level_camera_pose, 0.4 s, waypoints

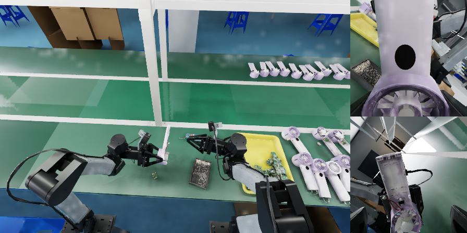R 73 605 361, -95 -3 30, 18 77 62, 80. L -58 665 312, 99 2 -11, -7 -65 -76, 63. Camera 832, 1 78 63, 100 -1 0
R518651340405497530518577562080 L486666328599502489493435424063

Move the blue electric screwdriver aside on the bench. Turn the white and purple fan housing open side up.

R510649339402491519508564576080 L486666328599502489493435424032
